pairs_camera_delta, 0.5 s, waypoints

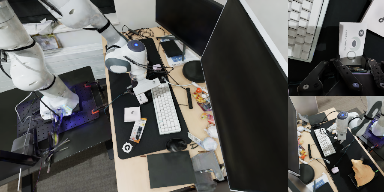R -31 -20 827, -1 52 86, -89 39 -24, 48. Camera 766, -1 -51 -86

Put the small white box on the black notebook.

position x=-4 y=-7 z=-6 rotation rx=+0.1 ry=+1.0 rz=+0.4 grip=-40
